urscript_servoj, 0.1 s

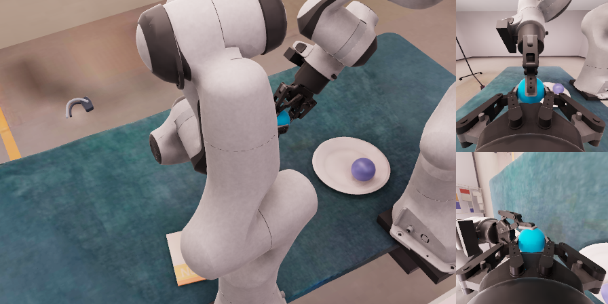R joints 25 -12 -11 -161 68 137 -88, 340 -51 169, 0 68 -73, 0 -73 -68, 49. L joints 6 11 -17 -154 -96 108 119, 340 -44 168, 0 -98 -21, -100 0 0, 50. Camera -459 564 1118, 59 -35 -73, -51 -86 0
servoj([0.4361, -0.2146, -0.1888, -2.8067, 1.1944, 2.3978, -1.5362]) # right
rq_move(109) # right
servoj([0.1037, 0.1922, -0.2947, -2.6824, -1.6782, 1.8789, 2.0840]) # left
rq_move(105) # left

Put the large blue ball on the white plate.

servoj([0.4309, -0.2169, -0.1871, -2.8057, 1.1855, 2.3919, -1.5274]) # right
rq_move(229) # right
servoj([0.1026, 0.1859, -0.2917, -2.6841, -1.6746, 1.8747, 2.0795]) # left
rq_move(0) # left
